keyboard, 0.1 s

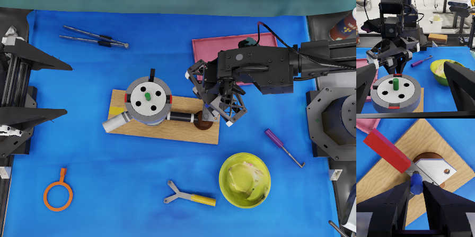R 96 570 162, 2 100 0, 63 -1 -78, 12. L -172 365 124, 100 1 -2, -2 -3 -100, 67. Camera 668, 3 98 21, 100 -3 0

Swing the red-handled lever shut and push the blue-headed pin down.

R> f3 x12
